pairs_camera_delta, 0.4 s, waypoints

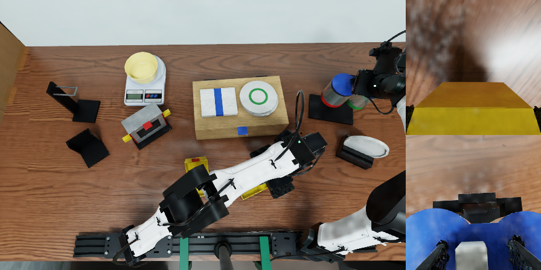R 465 -155 693, 14 -29 95, 98 17 -9, 42. L 193 124 727, -1 36 93, 42 85 -33, 89. Camera 799, -3 -35 -94

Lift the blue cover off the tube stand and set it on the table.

R: position x=-2 y=+0 z=+1 rotation rx=-0.1 ry=+0.0 rz=-0.2 grip=-10 | L: position x=-1 y=-1 z=+1 rotation rx=+0.3 ry=-0.1 rz=-0.6
